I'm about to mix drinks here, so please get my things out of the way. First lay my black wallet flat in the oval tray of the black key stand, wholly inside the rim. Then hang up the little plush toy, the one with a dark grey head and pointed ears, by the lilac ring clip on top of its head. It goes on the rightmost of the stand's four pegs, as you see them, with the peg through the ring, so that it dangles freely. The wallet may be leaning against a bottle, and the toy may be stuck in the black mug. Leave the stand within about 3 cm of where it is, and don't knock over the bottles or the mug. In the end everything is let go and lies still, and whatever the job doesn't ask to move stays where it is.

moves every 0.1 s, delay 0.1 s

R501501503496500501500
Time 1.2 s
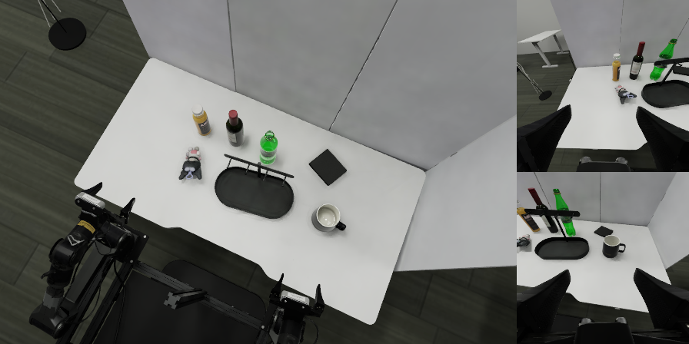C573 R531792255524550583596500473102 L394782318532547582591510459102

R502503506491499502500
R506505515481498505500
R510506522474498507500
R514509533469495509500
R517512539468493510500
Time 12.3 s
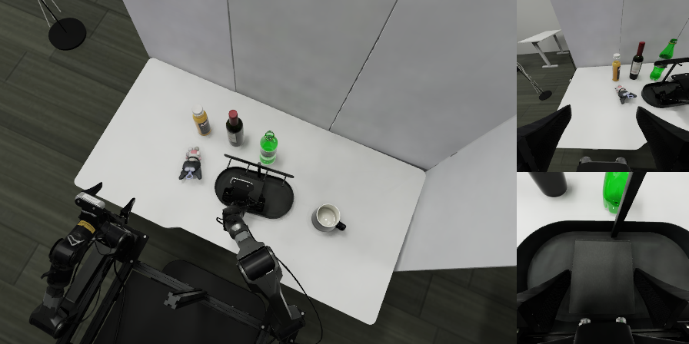C573 R489847333518580557596498472100 L394782318532547582591510459102

R498502499
R499502499
hold
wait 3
R498497497
R496494495
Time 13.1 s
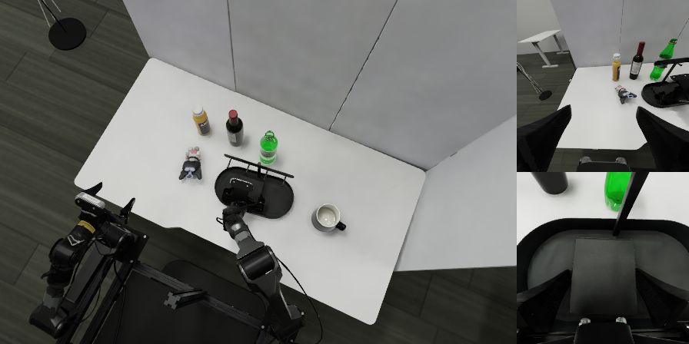C573 R489847333518581557596498472100 L394782318532547582591510459102

R495483489500499501500
R493472484500498501500
R489462477500495505500
R487459473499494508500
R482463477499490515500
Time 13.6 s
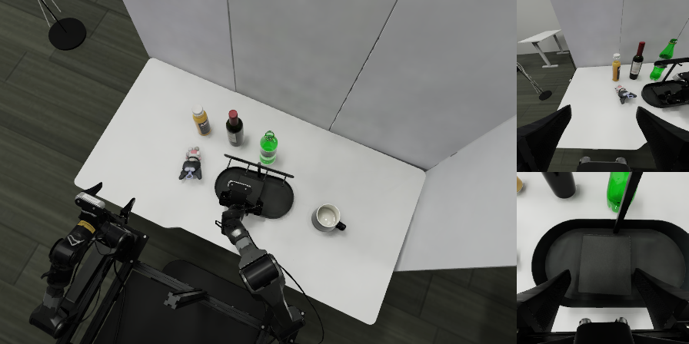C573 R486836326510582556597505476100 L394782318532547582591510459102

R476468483499486522500
R459471495508476523500
R449472505517469522500
R445477508520470517500
R456481510520477511500
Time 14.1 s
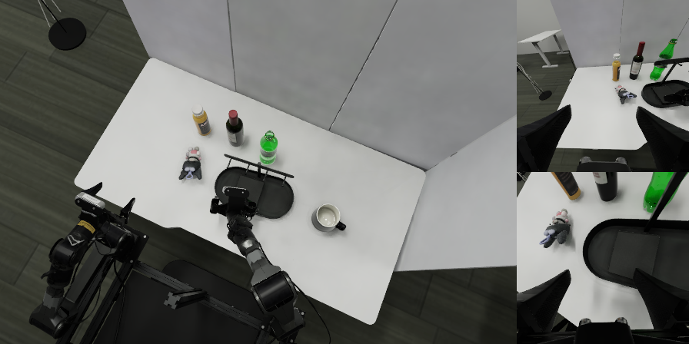C573 R470827324470574560594532508100 L394782318532547582591510459102

R455484513524478508500
R459489516527485504500
R459490517528489502500
R465490515527496498500
R470491515525501496500
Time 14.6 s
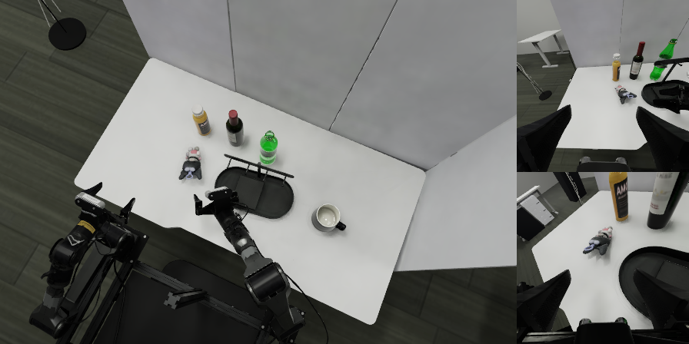C573 R452825330452549573588528538100 L394782318532547582591510459102

R473491516524506492500
R476492517524509490500
R478495517522513486500
R480497518521516484500
R482500517518519482500
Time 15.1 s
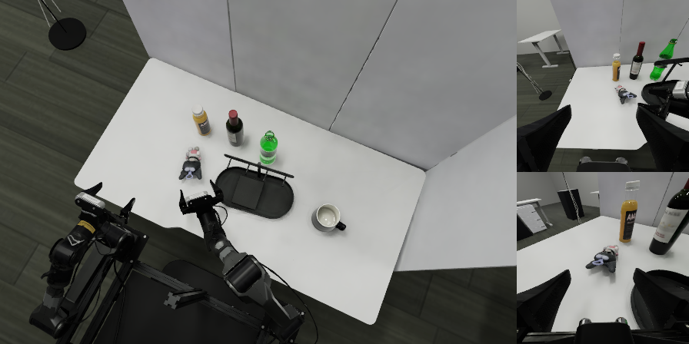C573 R442826336471532590595501531100 L394782318532547582591510459102

R485503517516522481500
R488505515512524482500
R491506513509525485500
R495504509505520490500
R498502505502515494500
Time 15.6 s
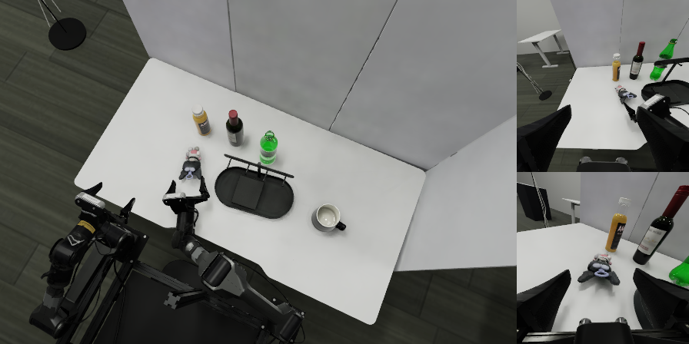C573 R436830342502523597598478503100 L394782318532547582591510459102

R500498502501508497500
R500496501501504498500
R499495500
R498494500
R498494499
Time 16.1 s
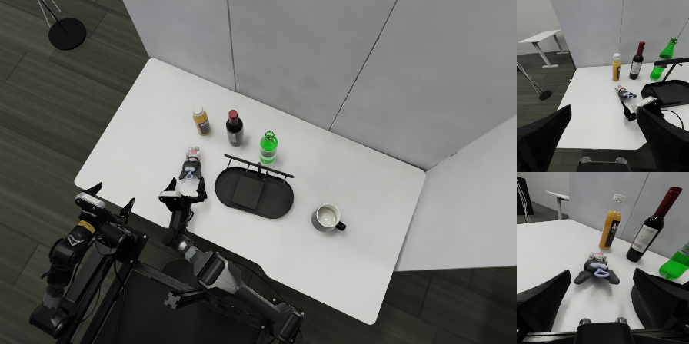C573 R437830343509523597597475497100 L394782318532547582591510459102

R498495499
R499496499
R499497500
R499497500
R500498500
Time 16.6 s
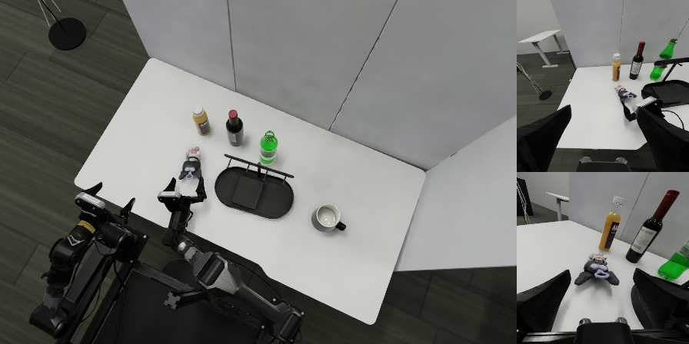C573 R436830343509522597597475496100 L394782318532547582591510459102

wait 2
R502505504499501501500
R503510508497502502500
R504519513495502504500
R503528515492502504500
R504531517493501504500
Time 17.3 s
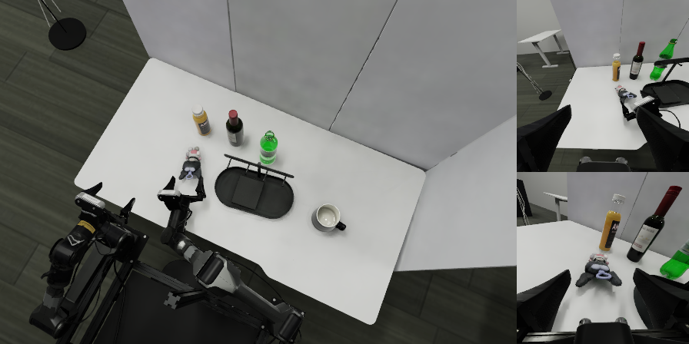C573 R436833345511524596598478495100 L394782318532547582591510459102

R504529516494501502500
R503523513496500501500
R502518511
R501512507
R500508505
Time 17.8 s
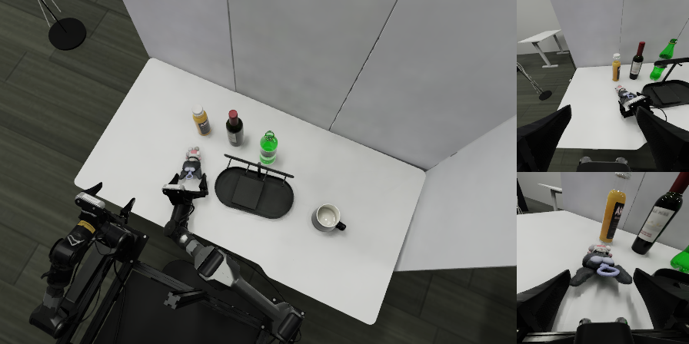C573 R437841349512528595598480494100 L394782318532547582591510459102

R500505503499499501471
R500504503499499501471
R501504503499499501484
R501504503499499500485
R500504502499499500485
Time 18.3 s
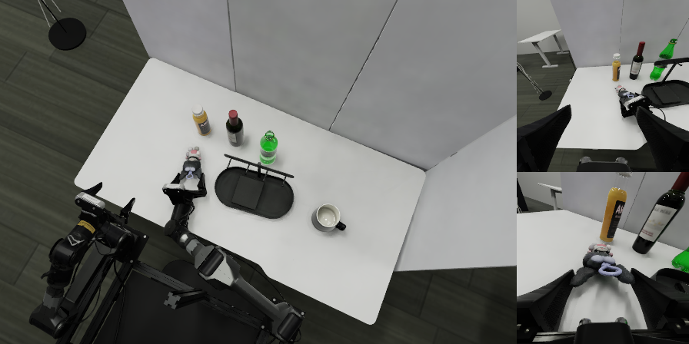C573 R437841350512528595598480494087 L394782318532547582591510459102

R500504501499499500486
R500504501
R500504500
R500503500
R500503499
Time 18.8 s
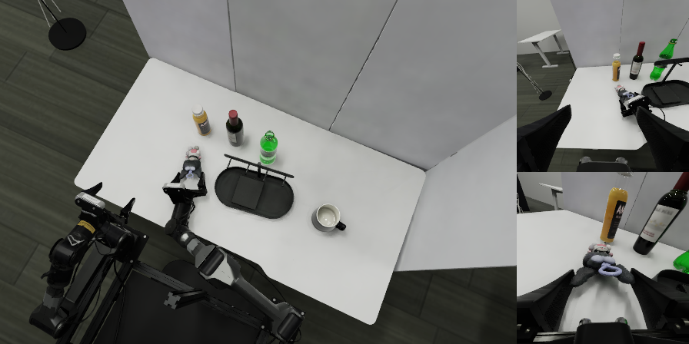C573 R437841350511529595598480495086 L394782318532547582591510459102

R500503499
R500503499
R500503499
R500502499
R500502499
R500502499
R500502499
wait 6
R500495499499499501490
R500489499499497501490
R499473498499490504490
R498458497499484508490
R500442495498478513490
R501428494497475516490
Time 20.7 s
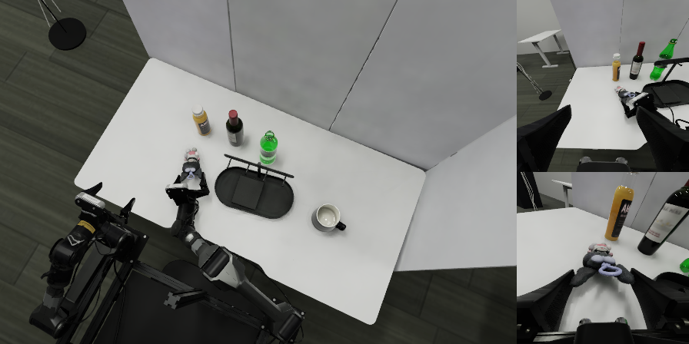C573 R438837347494537593598486512086 L394782318532547582591510459102

R511424489495477516490
R519427484493479514490
R529439478490484510490
R536449474488487507490
R542458472487492506490
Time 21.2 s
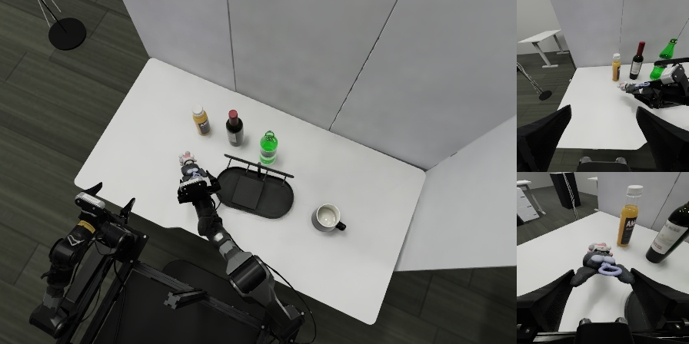C573 R447816338462550578592508539086 L394782318532547582591510459102

R546464472485496505490
R548469474485500504490
R550472476485501503490
R551476478486503500490
R553480480486503498490
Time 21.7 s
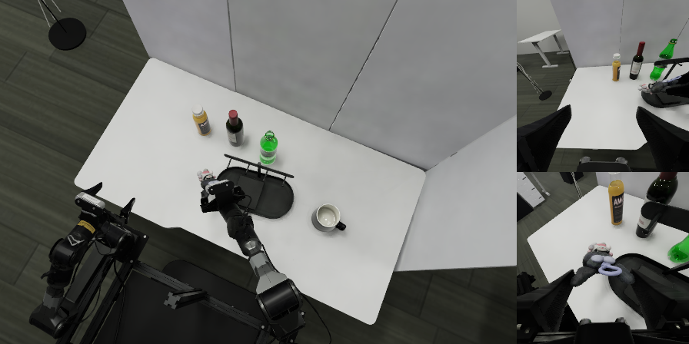C573 R468810325459569559590523536086 L394782318532547582591510459102

R555484482486505492490
R556486483487505487490
R557486485488508480490
R559485489489510476490
R560487495490513475490
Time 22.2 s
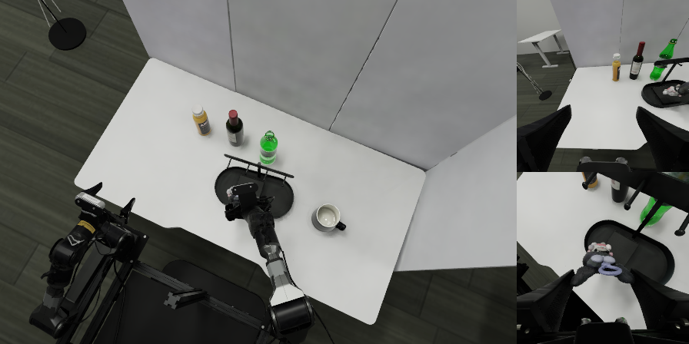C573 R494811314485592537597507522086 L394782318532547582591510459102

R561490500492515475490
R554495508495515481490
R548499515497515487490
R534498518500511494490
R522496518503507498490
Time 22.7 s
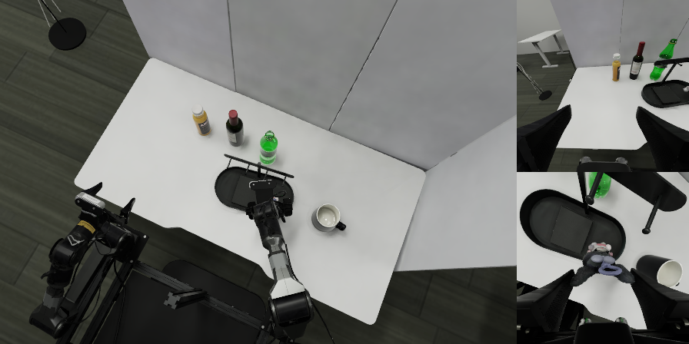C573 R514813314513596524599486504086 L394782318532547582591510459102

R510492515504503499490
R503490513505501500490
R500488512506500500490
R500488511506500501490
R500488511506500501490
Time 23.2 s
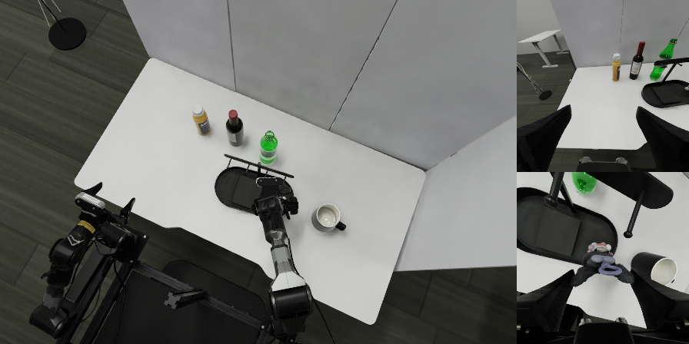C573 R516814315514596523599485502086 L394782318532547582591510459102

R499488511506499501490
R499490510505499501490
R499492508505499500490
R499494505504499500490
R499495503
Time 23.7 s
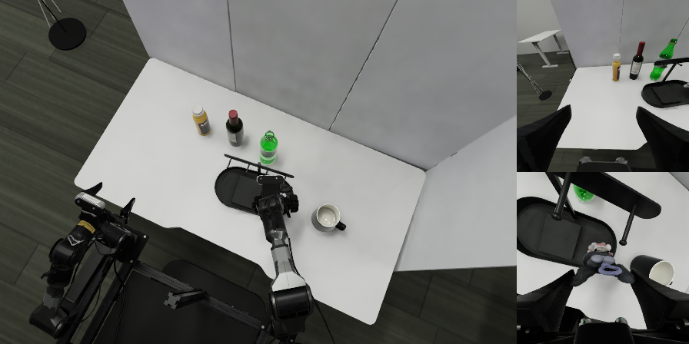C573 R516812318514595527599485502086 L394782318532547582591510459102

R499497501
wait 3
R501500503
R503500505
R505499511
R507501515
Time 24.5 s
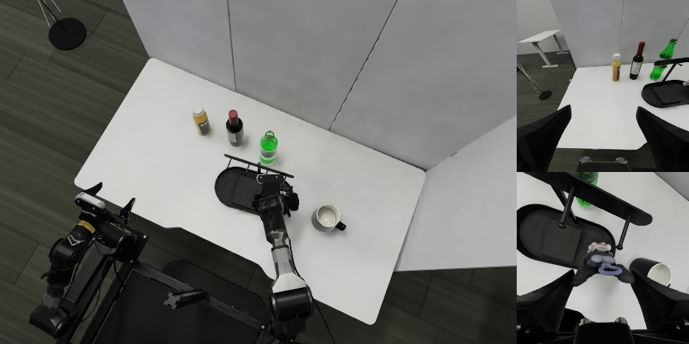C573 R516810320513595530599486501086 L394782318532547582591510459102

R508504517
R507506516497500500490
R506508513496501500490
R505509510496501501490
R504510506496501501490
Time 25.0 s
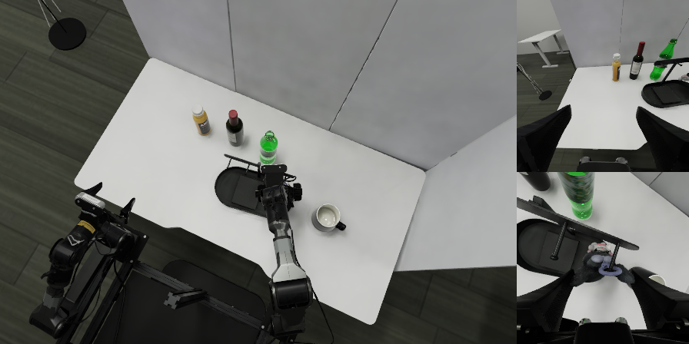C573 R519810328514594531599485501086 L394782318532547582591510459102

R503510503497500501490
R502508500497500500490
R501507499497500500490
R500506499
R500505499
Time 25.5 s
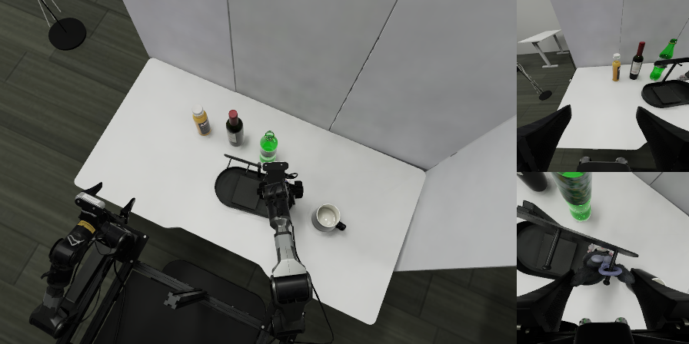C573 R519811329513594530599486501086 L394782318532547582591510459102

R500505498
R500505498
R500505497
R500503498
R500502498
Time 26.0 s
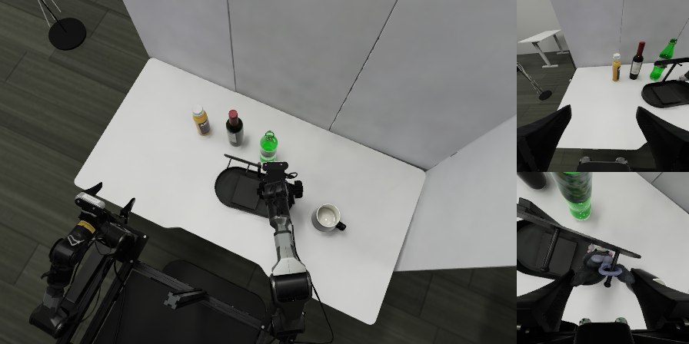C573 R519812329513595528599485502086 L394782318532547582591510459102

hold
hold
R500501499500500500516
R500501499500500500516
R500501499500500500510
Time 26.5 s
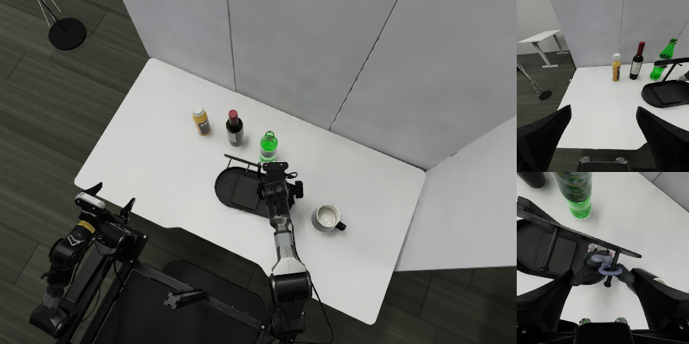C573 R519812329513595528599486501100 L394782318532547582591510459102

hold
hold
hold
R499498497
R497496495
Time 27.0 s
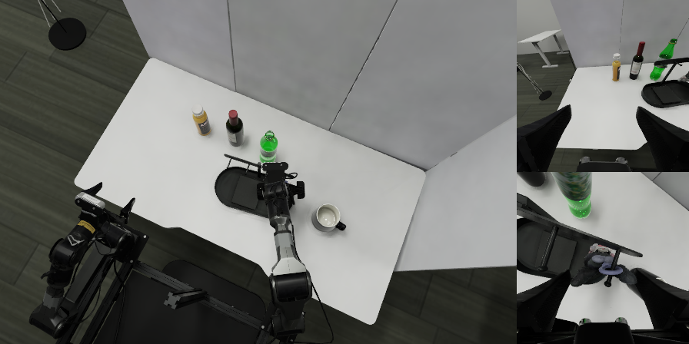C573 R519813328513595527599486502100 L394782318532547582591510459102

R497490486
R497485479
R496479469502499500500
R495477463502498501500
R495476460503498501500
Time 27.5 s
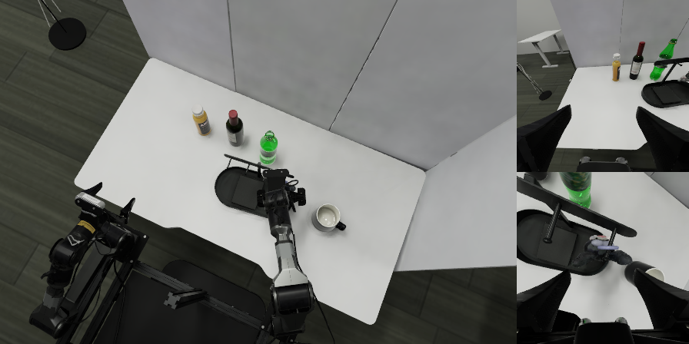C573 R519808319513595529599486502100 L394782318532547582591510459102

R495476461504497501500
R495482470504498500500
R496487478503498500500
R497493488
R498496494
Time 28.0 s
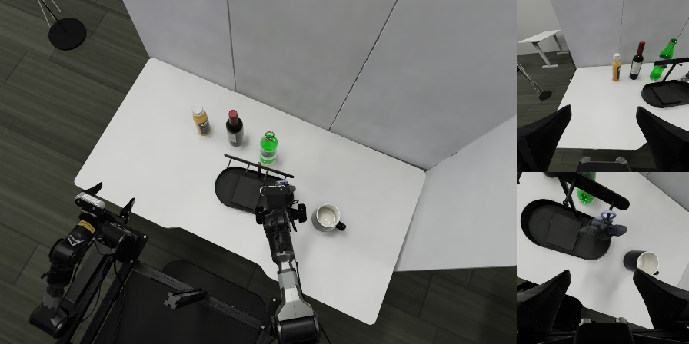C573 R518801308511594533599487504100 L394782318532547582591510459102

R498497498
R498498498
R499498498
R499498499
R499498499
hold
